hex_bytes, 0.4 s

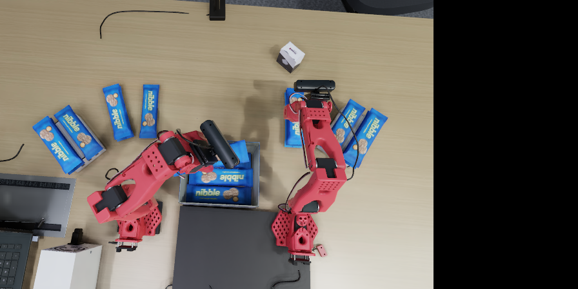R 203 659 249, 1 97 23, -100 0 5, 35. L -20 535 116, 27 94 18, -18 -14 97, 35. Camera 700, 0 97 25, 100 0 0

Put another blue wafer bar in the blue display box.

800800800800800800C077A46DA7F187B7CD989C0E
